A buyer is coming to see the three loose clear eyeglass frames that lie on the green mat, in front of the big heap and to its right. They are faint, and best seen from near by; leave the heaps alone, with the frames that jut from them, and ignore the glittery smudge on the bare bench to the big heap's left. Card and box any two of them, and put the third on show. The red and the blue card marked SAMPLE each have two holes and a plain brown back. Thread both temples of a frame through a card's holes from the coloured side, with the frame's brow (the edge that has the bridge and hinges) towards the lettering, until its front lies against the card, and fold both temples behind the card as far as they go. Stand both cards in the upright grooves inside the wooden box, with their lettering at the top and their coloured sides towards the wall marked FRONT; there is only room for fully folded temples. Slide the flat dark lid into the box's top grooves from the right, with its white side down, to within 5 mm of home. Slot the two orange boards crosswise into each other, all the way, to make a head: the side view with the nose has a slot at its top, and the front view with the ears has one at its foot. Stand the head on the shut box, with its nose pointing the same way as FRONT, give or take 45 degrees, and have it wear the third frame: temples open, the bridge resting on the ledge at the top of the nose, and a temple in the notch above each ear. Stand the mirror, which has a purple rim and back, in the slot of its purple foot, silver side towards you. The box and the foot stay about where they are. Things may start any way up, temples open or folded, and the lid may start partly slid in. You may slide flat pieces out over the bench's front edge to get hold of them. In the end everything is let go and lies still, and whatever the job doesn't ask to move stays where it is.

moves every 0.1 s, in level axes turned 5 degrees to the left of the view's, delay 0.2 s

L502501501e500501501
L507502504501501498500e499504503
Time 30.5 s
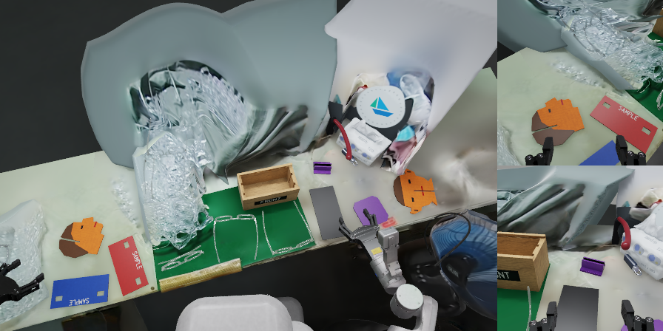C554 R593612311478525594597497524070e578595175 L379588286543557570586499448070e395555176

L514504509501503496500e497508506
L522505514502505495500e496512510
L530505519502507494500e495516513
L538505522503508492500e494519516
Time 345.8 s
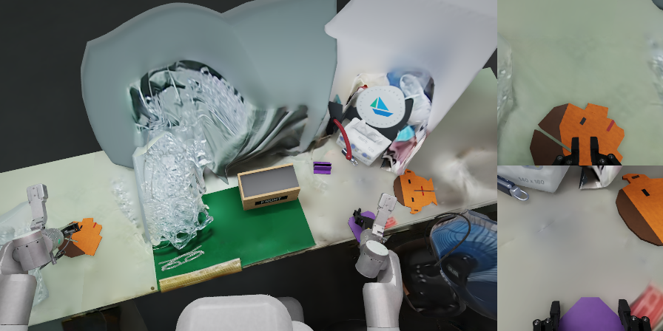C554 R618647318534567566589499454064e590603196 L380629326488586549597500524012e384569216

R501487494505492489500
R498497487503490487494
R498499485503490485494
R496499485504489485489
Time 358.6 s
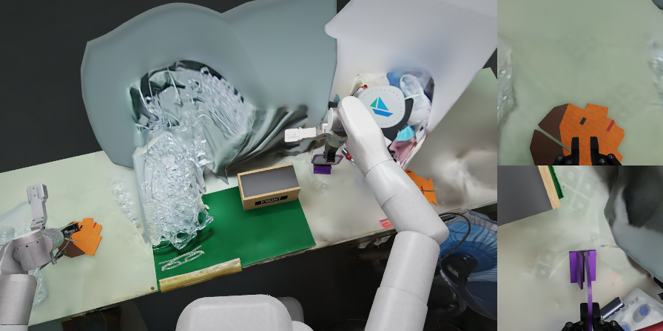C554 R585620365501599512514488598004e601545281 L380629326488586549597500524012e384569216

R500511499497501500497
R499512499
R499515498e492499504
R500515496e494498503
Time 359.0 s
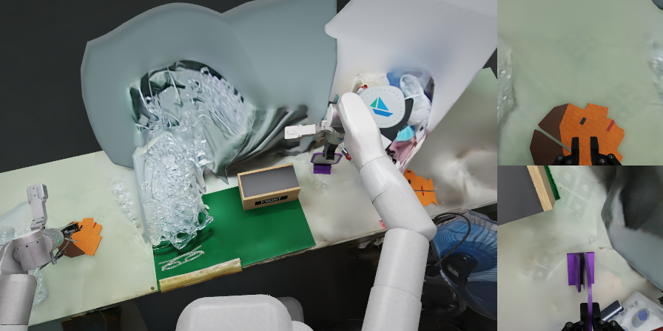C554 R585621367500599510514490598004e597545283 L380629326488586549597500524012e384569216

R500500500500500500497
R500500500500500500497
R498500498
R498498498
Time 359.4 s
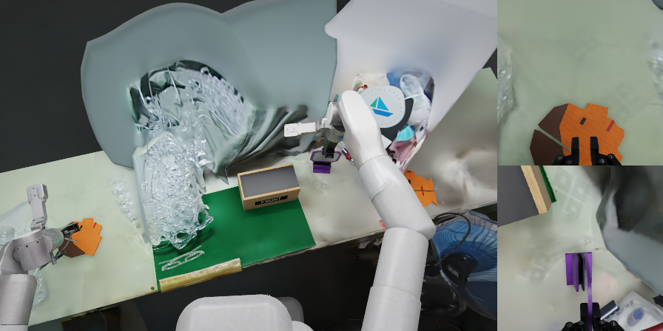C554 R585621368500599511515489598004e596544283 L380629326488586549597500524012e384569216

hold
hold
hold
hold
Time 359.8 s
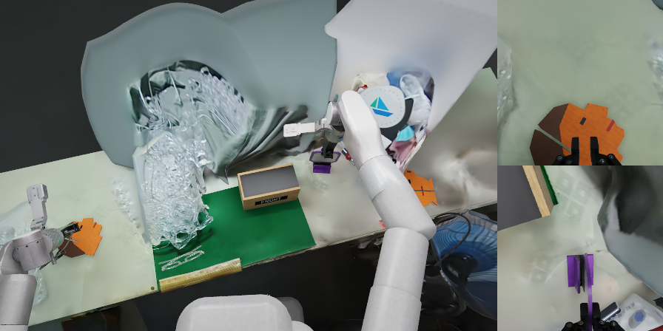C554 R584620368499599510515490598004e597545283 L380629326488586549597500524012e384569216

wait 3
R501501500
R502501499
R502502498499500501497
R502502498
R502503498499501501497
R501503498e498493502
R501503498e498493502
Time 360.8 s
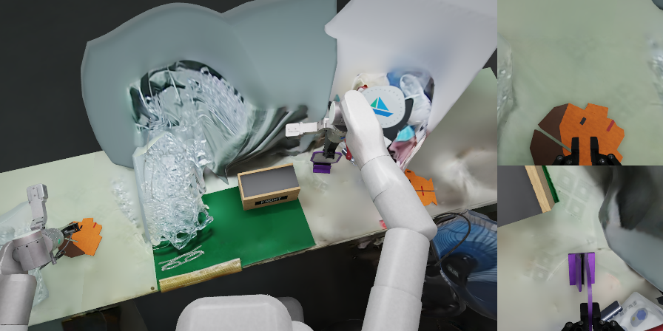C554 R585620367498599510515491598004e597544283 L380629326488586549597500524012e384569216

R505499501
hold
hold
hold
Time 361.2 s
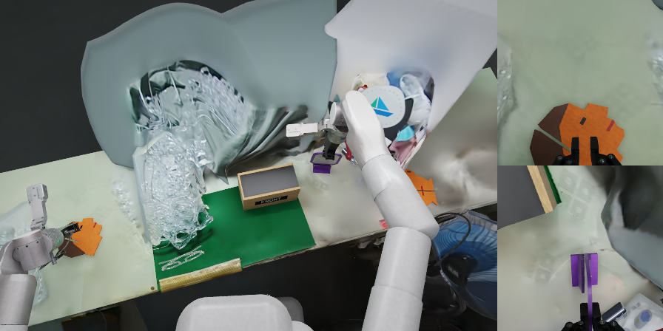C554 R585621367497600509516491598004e597543283 L380629326488586549597500524012e384569216

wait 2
R500502501
R500505501
R500507500
R500508499
R500507499
R500507498e496497502
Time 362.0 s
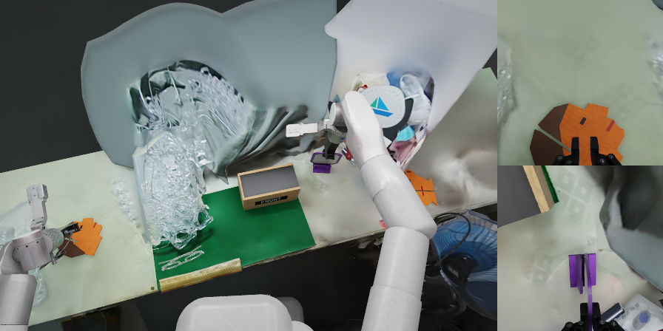C554 R585622367497600510516491598004e596543284 L380629326488586549597500524012e384569216

R500505498e496496502
R502500500
hold
hold
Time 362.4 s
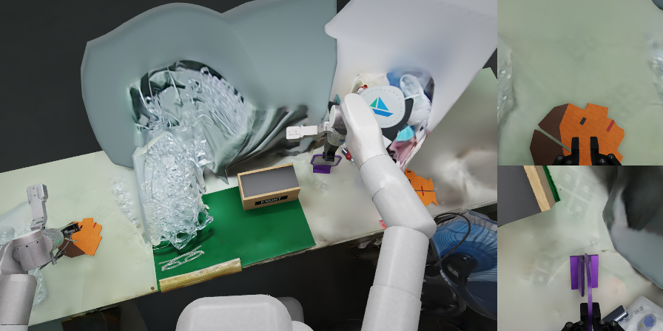C554 R585624367498600509516491598004e596543284 L380629326488586549597500524012e384569216

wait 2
R500502499
R500504500
R500506500
R500507499
R500507499
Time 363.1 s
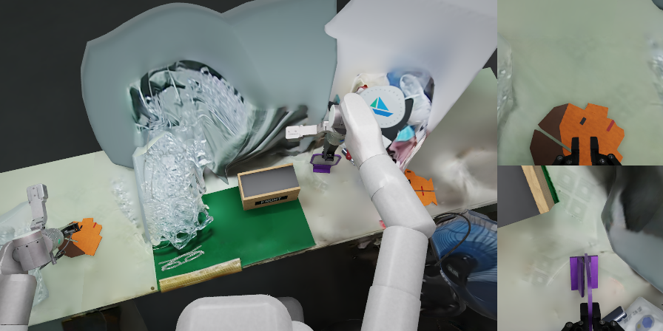C554 R585625367497600510516491598004e595543284 L380629326488586549597500524012e384569216

R500507499e495499502
R500507499e494499503
R502505500
R502505499
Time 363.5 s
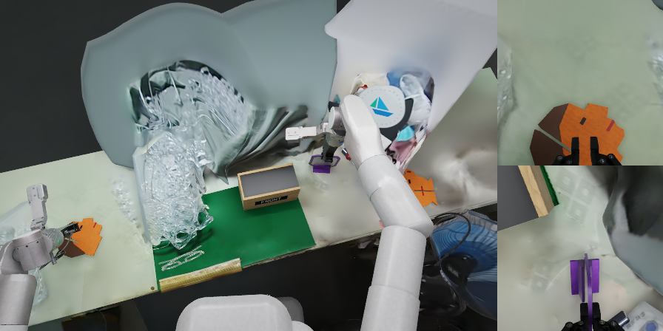C554 R585627367497599509516491598004e594543284 L380629326488586549597500524012e384569216

R501505498
R501504498
R501504498
R501504498
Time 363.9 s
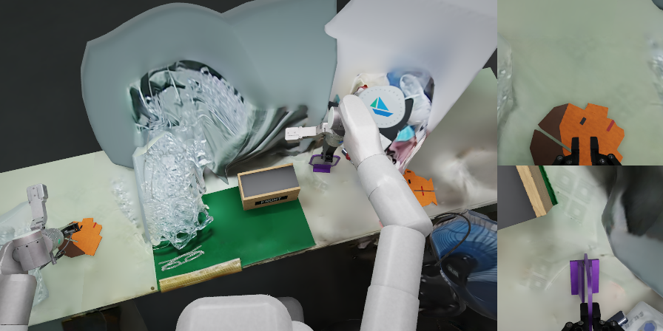C554 R585627368497599510516491598005e594543285 L380629326488586549597500524012e384569216

R501504498
R501504498
R501504498
R501504498
R501504498
R501504498
R501504498
R501504498
R501502498499500500514
R501501498499500500506
R501501498499500500518
R499498500500500500513
R499498500500500500510
hold
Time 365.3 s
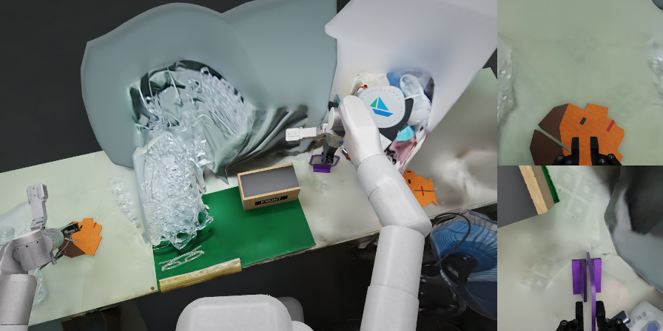C554 R585628367497600509516492598021e594543285 L380629326488586549597500524012e384569216

R501498501
R501498501
R500498501
hold
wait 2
